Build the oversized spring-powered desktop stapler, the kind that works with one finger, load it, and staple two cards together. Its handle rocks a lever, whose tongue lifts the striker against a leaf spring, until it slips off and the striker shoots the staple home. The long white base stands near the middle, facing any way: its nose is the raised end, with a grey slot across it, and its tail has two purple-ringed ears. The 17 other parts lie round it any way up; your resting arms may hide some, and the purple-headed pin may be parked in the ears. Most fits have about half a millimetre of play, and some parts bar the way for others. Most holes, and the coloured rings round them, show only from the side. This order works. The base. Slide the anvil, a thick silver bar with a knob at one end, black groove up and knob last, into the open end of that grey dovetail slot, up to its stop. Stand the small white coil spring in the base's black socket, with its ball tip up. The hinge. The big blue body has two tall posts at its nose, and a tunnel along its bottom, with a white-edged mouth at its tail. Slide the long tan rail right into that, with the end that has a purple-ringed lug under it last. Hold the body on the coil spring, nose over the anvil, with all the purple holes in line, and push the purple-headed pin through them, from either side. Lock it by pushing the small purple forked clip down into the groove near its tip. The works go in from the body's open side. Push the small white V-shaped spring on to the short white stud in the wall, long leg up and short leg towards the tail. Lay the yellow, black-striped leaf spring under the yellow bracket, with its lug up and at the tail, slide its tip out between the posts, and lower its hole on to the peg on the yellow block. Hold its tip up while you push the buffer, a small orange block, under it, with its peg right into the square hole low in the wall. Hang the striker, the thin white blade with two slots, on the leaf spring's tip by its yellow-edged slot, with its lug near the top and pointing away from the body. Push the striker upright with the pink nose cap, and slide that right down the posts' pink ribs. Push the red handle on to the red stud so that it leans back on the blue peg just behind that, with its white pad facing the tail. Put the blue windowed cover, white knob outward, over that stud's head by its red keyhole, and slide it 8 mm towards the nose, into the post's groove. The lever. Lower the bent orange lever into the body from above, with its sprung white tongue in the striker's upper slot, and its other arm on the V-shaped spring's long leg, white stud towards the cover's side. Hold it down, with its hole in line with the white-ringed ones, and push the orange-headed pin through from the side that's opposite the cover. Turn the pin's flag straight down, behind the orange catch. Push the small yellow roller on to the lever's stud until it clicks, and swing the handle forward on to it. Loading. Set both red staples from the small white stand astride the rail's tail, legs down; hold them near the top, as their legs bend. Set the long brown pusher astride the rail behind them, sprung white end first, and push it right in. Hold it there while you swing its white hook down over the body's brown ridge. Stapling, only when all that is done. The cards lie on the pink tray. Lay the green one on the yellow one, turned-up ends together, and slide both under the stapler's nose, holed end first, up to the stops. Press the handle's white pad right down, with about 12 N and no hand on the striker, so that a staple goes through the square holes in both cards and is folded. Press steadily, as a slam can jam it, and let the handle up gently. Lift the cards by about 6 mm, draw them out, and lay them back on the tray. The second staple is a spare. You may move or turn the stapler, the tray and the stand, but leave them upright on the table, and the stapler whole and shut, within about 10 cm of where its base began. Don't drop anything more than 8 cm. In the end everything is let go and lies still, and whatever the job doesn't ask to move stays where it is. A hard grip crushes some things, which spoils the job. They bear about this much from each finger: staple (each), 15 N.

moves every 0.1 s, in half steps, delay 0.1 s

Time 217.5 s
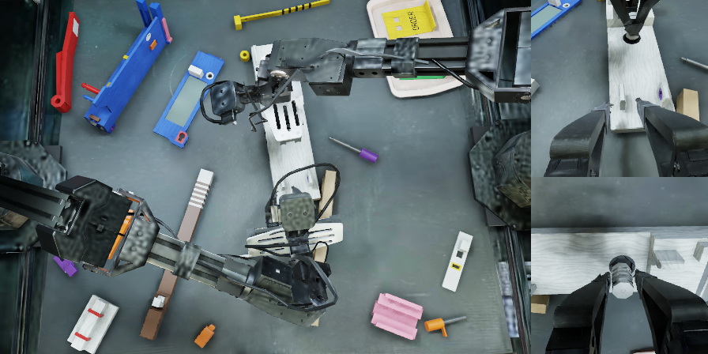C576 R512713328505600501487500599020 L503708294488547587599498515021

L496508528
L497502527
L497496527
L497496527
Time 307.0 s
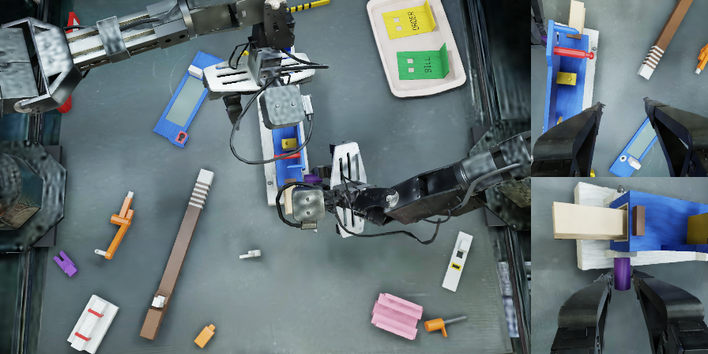C576 R523716303457581539493454588015 L495680315487590459409473469037

L447504464509492513500
L445510463509494513500
L438512464513492515500
L429514456516490518500
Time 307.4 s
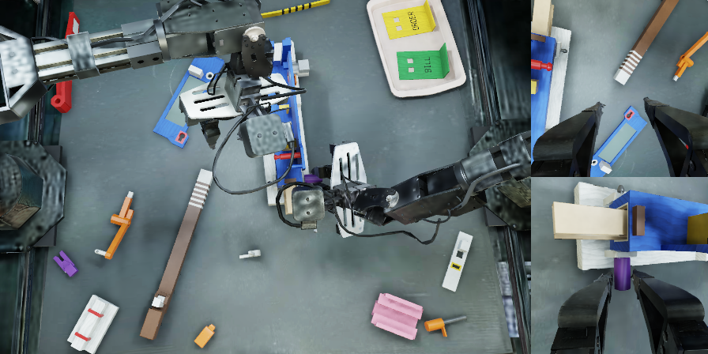C576 R523716303457581539493454588015 L485681308482592464413468462037

L448512463512496513500
L445516463511496512500
L439520461513494512500
L429522456516492515500
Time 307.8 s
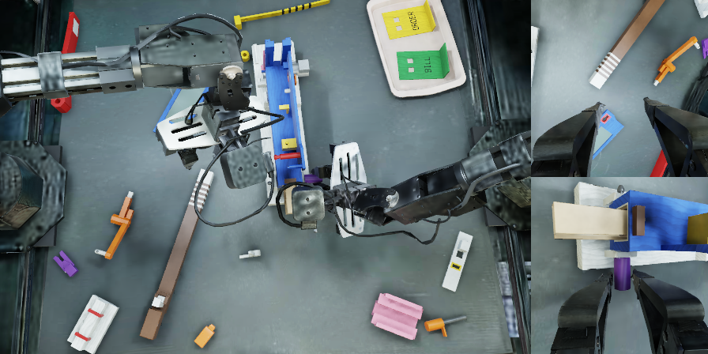C576 R523716303457581539493454588015 L476683301477593470417465456037

L447516467512496511500
L447520467512496511500
L440524465516492512500
L430528458518492514500
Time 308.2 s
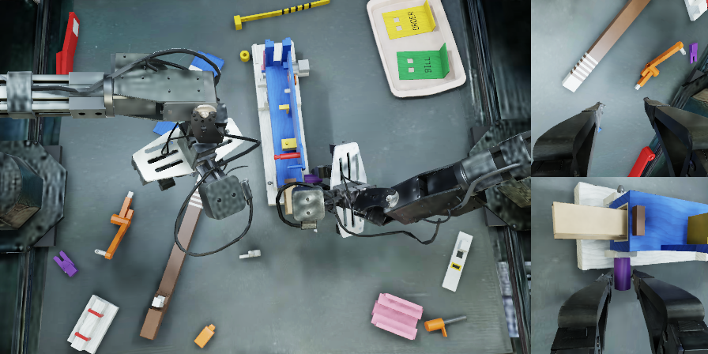C576 R523716303457581539493454588015 L467685294473594477421465449037

L445522466512498511500
L448524469514498509500
L440530468516494509500
L430532458519494510500
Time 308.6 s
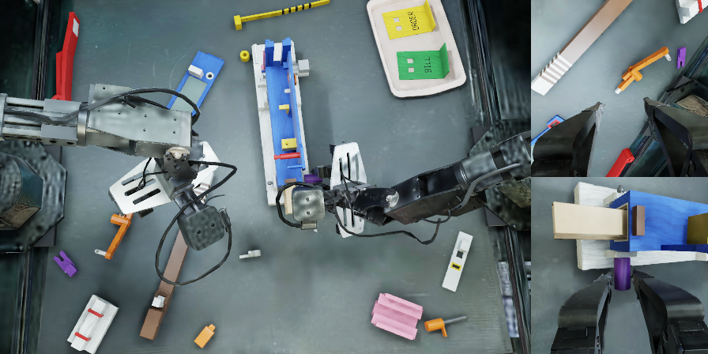C576 R523716303457581539493454588015 L458687287470594483425466443037

L448526469515498508500
L448528469515498508500
L441534470518494508500
L433536461521494508500
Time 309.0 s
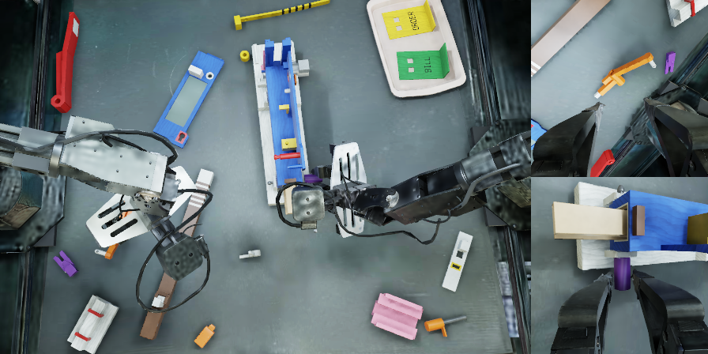C576 R523716303457581539493454588015 L449691280469594491428470438037

L448528471515498508500
L448530474517498507500
L443536473520494504500
L433542464522496504500
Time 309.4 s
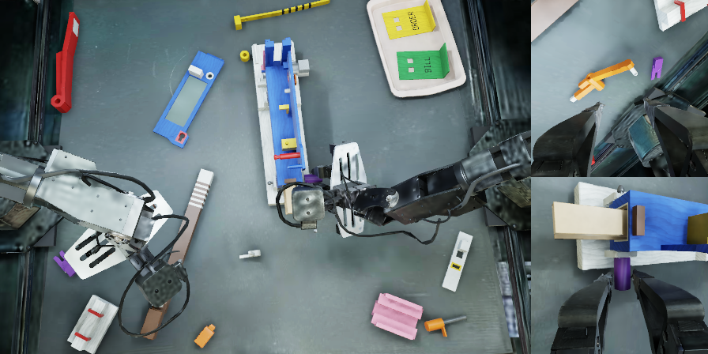C576 R523716303457581539493454588015 L440694274467594498431475432037

L448534474517500504500
L449534479518500502500
L447538480521496503500
L446540476521498503500
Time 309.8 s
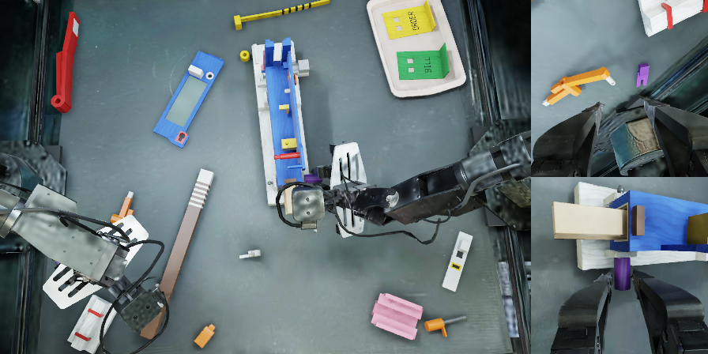C576 R523716303457581539493454588015 L431698267468595506433482428037

L451538482518498502500
L465532494514498504500
L472532501515498505500
L474532504517500504500
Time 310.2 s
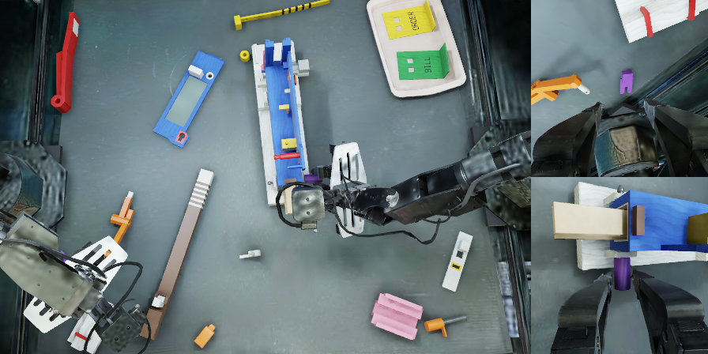C576 R523716303457581539493454588015 L425701263469595511434487426037

L476534506515500502500
L477532507514500504500
L481530509514500504500
L482528510514500504500
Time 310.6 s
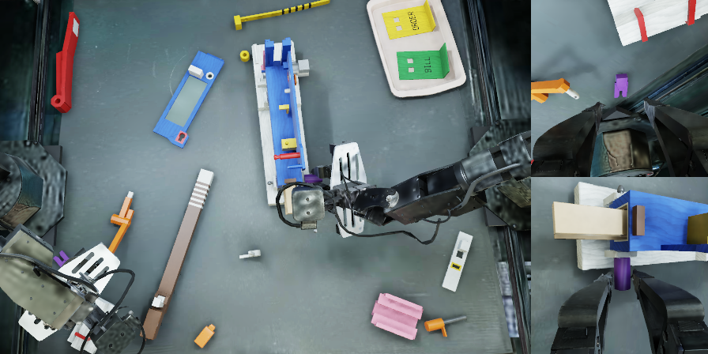C576 R523716303457581539493454588015 L423704261471594514435491425037

L481526509514500504500
L480526510514500504500
L485522513512500505500
L489520515511502506500
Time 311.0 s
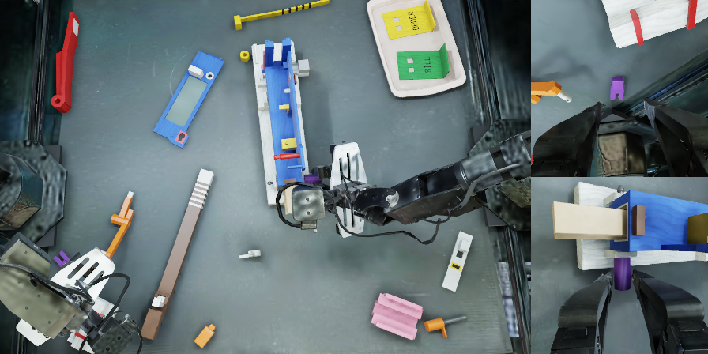C576 R523716303457581539493454588015 L421705260471594517435494424037

L492518518510502505500
L493516517510500505500
L492514515510500505500
L492514515510500505500
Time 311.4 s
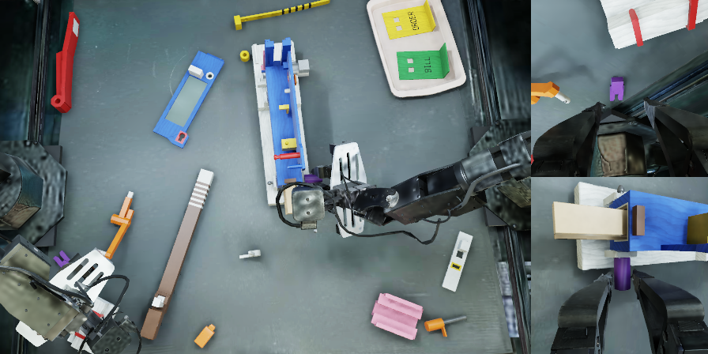C576 R523716303457581539493454588015 L421706261471594518435495424037

L494512514507500505500
L497506508
L498504504
hold
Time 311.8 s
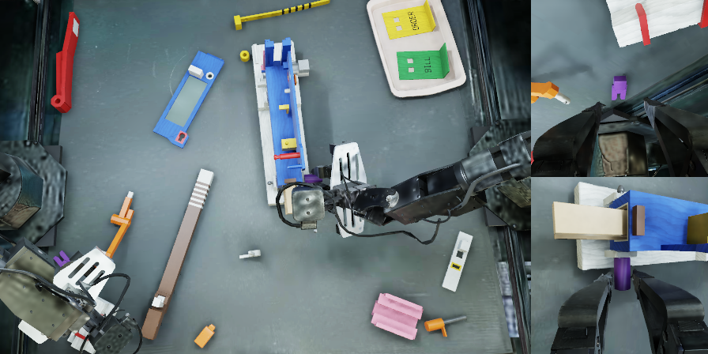C576 R523716303457581539493454588015 L420707262469593521435495424037

hold
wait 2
L496516504501508501500
L494530508503512503500
L493526507503512503500
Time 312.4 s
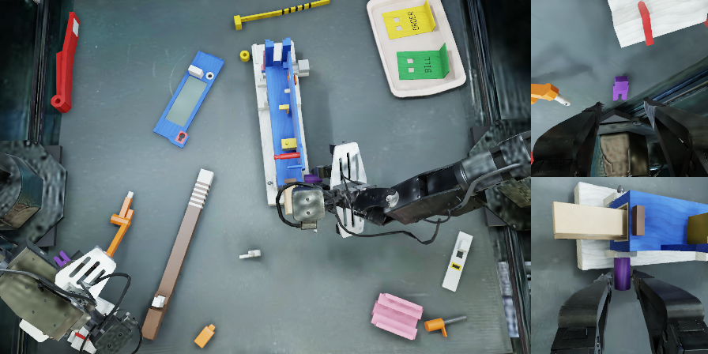C576 R523716303457581539493454588015 L419710263469592523433496426037

L493524504500506500500
L491524505
L490524506
L493520504
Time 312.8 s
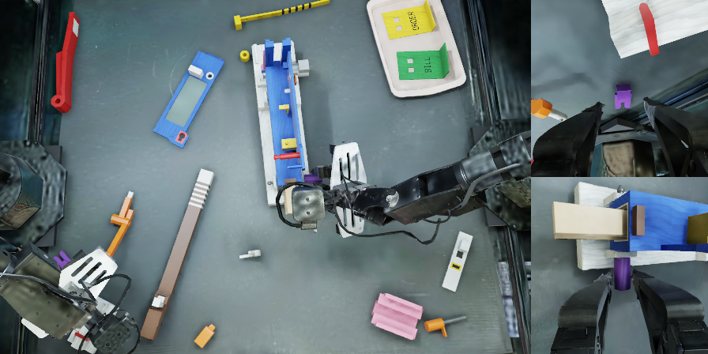C576 R523716303457581539493454588015 L418714264469592524431496427037

L496514504
L494514502
L494514502
L493516504
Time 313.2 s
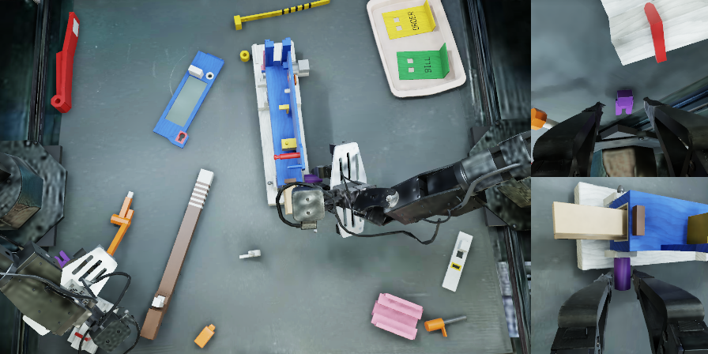C576 R523716303457581539493454588015 L417716265469592524431496427037

L494514502
L496508501
L496504501
hold
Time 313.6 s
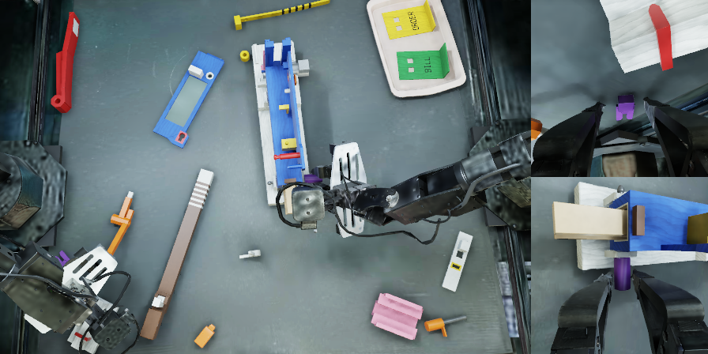C576 R523716303457581539493454588015 L417718265469592524431496427037

hold
hold
hold
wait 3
L501498499500502500462
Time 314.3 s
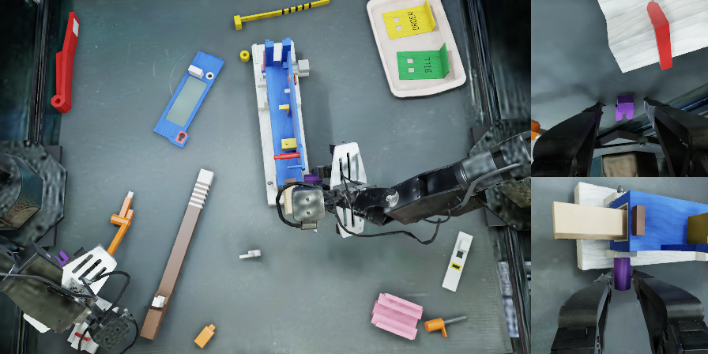C576 R523716303457581539493454588015 L417718265469592524431496428037

L501498499500502500462
L501500499500500500476
L501500499500500500482
L501500499500500500482
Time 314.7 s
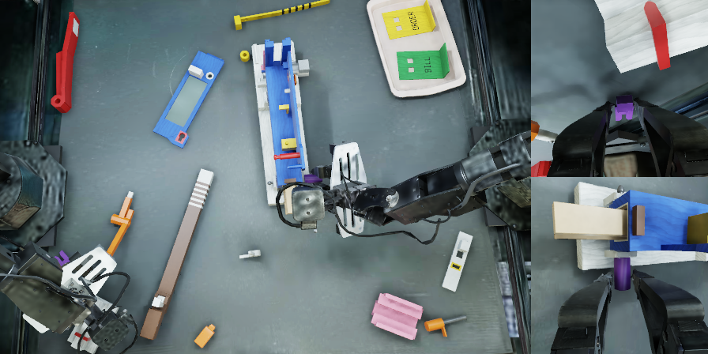C576 R523716303457581539493454588015 L417718265469592524430496428018

L501500499500500500482
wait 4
L501476499
L501454499
L512426492495496494490
L525410486488492489490
L544430477478486482490
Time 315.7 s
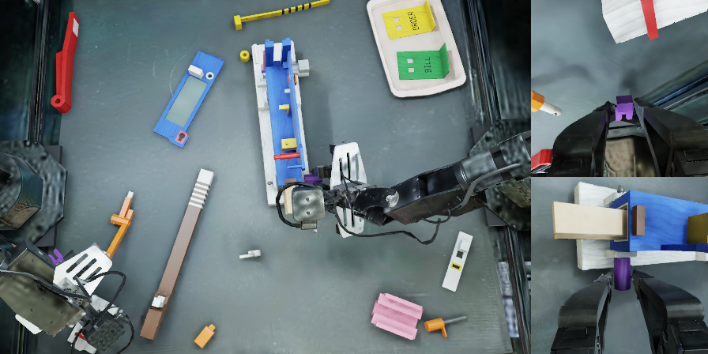C576 R523716303457581539493454588015 L417708264470592523431495428018

L560454474473480476490
L571476472469478471490
L575484470468478470490
L580486472466478468490
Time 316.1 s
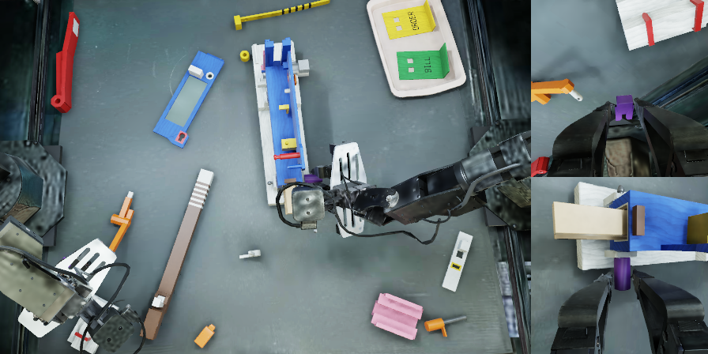C576 R523716303457581539493454588015 L426704261481598506439493421018

L584486474468480467490
L588486478469478466490
L587486484471478467490
L590484490472478466490
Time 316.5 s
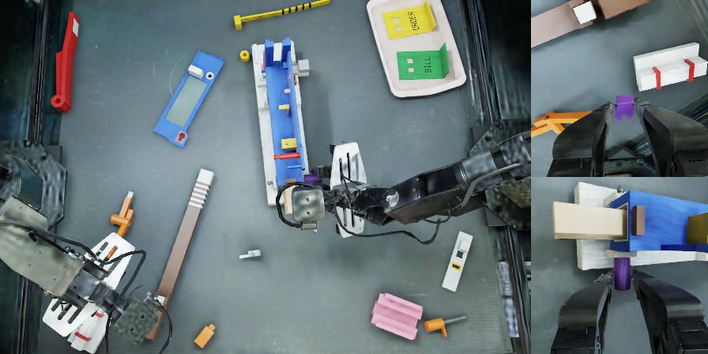C576 R523716303457581539493454588015 L439704257499599488447489416018

L589482498474478464490
L589482507475478463490
L589480512478478463490
L562484512486484475490
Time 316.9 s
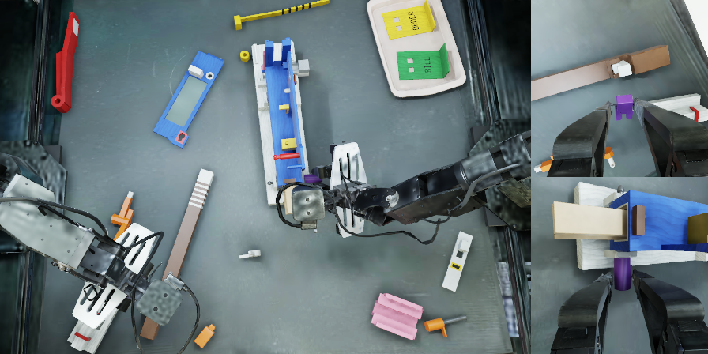C576 R523716303457581539493454588015 L454702257521595475455486412018

L558482518489482475490
L565482522488482471490
L555482520489484475490
L561480529490482474490
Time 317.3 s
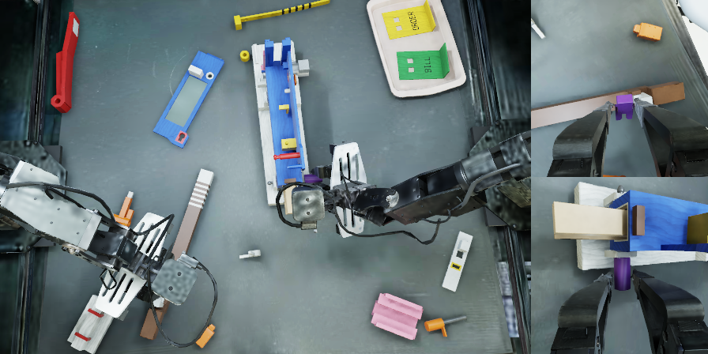C576 R523716303457581539493454588015 L463701260536589472462486408018

L563478535492480473490
L556480533493482477490
L554482540494482476490
L560482546496480471490
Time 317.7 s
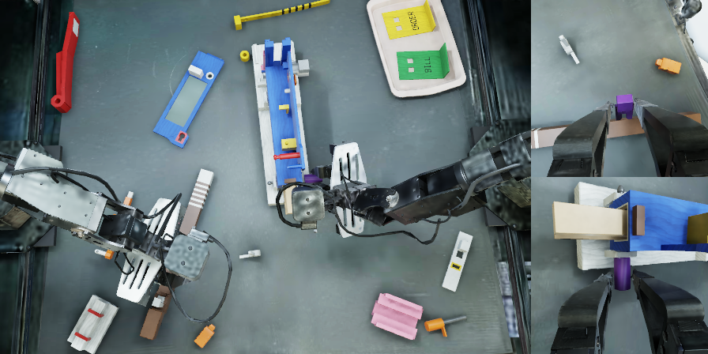C576 R523716303457581539493454588015 L472698265550582472469487406018

L551484543497482476490
L551486551497480476490
L550488560499478474490
L545488556498478477490
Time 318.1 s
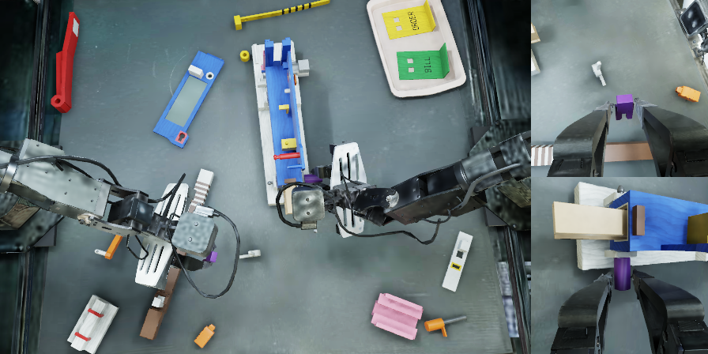C576 R523716303457581539493454588015 L481695272564573477478489403018

L542488562501478477490
L544486568504478475490
L539490565504478480490
L537492569505476479490
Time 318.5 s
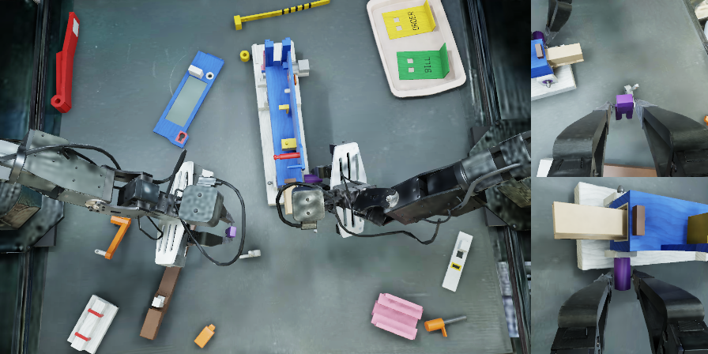C576 R523716303457581539493454588015 L488693282575564486489492401018

L535492576507476478490
L531492571507476481484
L528498571505476482484
L526502568507478483484
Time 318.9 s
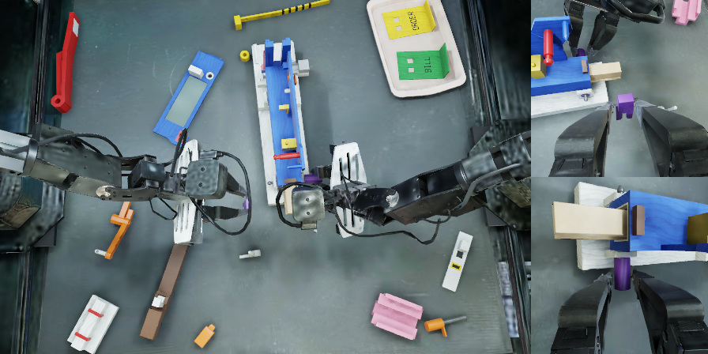C576 R523716303457581539493454588015 L493692293583556498500496400017

L523502565507480483490
L518500551505484488490
L516508536503490492490
L516512524503494495490
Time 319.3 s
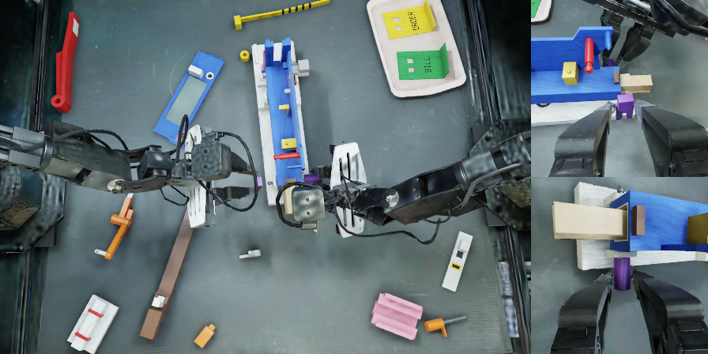C576 R523716303457581539493454588015 L496693301586550507509498400017

L516512518503496495490
L516506515500498494490
L519500512500498494490
L519500512
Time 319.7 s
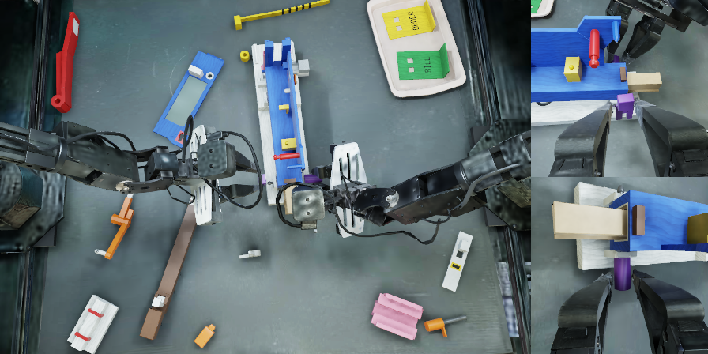C576 R523716303457581539493454588015 L497698302586550508510499401017

L521498508502498493490
L519498510500498494490
L515492508500498494490
L511488509
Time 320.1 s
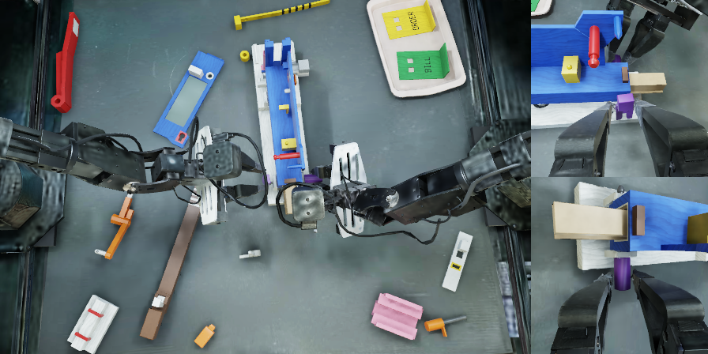C576 R523716303457581539493454588015 L499700302586550508510499401017

L509484510500498494490
L509484508500498494490
L509484510500498494490
L509484510500498494490
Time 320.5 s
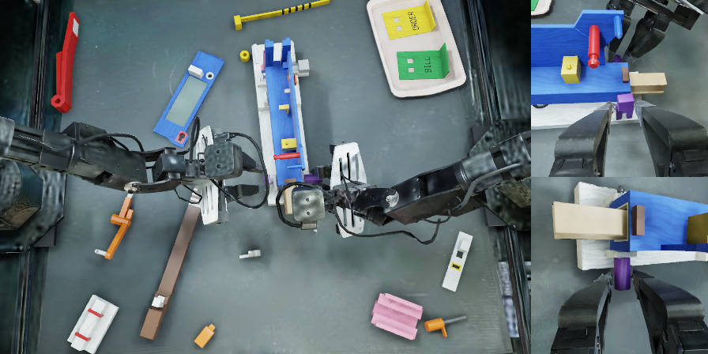C576 R523716303457581539493454588015 L499699302586550508510499401017

L507488507
L505490503
L503494500
L500496500
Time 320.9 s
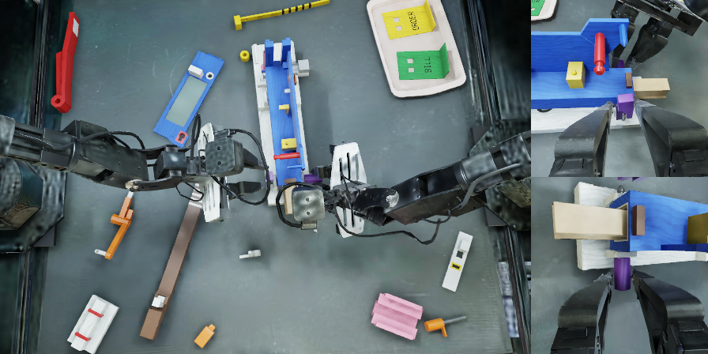C576 R523716303457581539493454588015 L500698303587548509511499401017

L500494500
hold
hold
hold
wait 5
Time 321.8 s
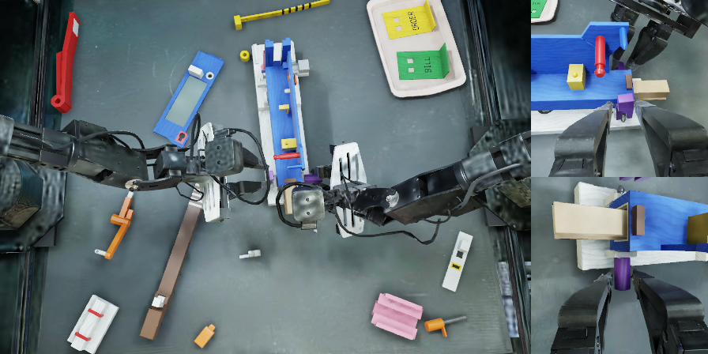C576 R523716303457581539493454588015 L500698303587548509511499401017

hold
hold
L500504500
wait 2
R496500501
R490502498
R490502498
R493502498
R494500500
R494500500
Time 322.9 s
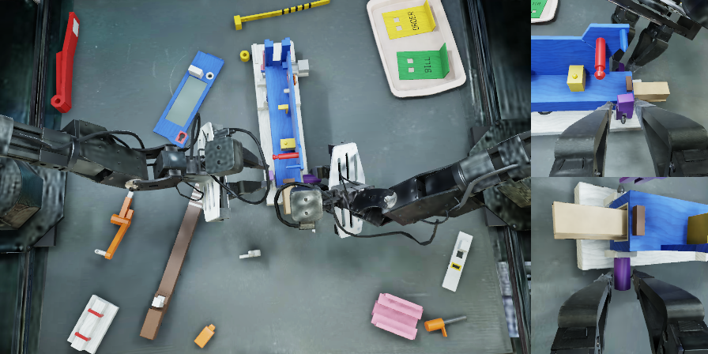C576 R522716303457581539493454588015 L500698303587548509511499401017

hold
R496500498
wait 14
L499504499500504497490
L499506501499508493490
L496508501499512490490
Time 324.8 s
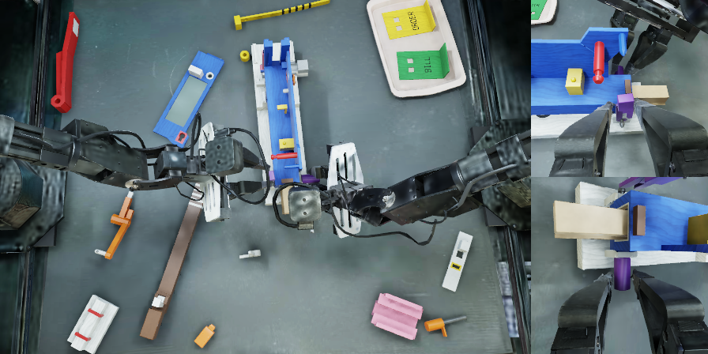C576 R522716303457581539493454588015 L501697303589545507509498400017

L491512505498514489490
L489514502499516487490
L489516499499516487490
L490512498499512493490
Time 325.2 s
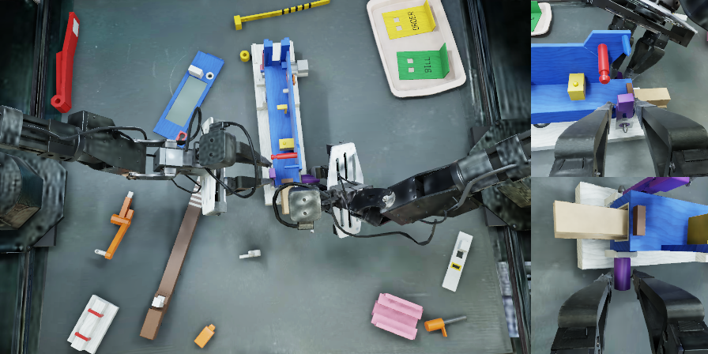C576 R522716303457581539493454588015 L501698305593537500501496400017

L489510497
L490510495
L490510495
L490508498
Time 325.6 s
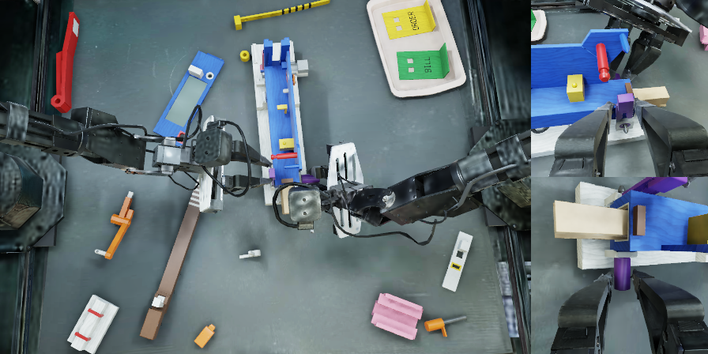C576 R522716303457581539493454588015 L501698304593536497498496400017

L490510498
L493506498
L496504498
L497504500
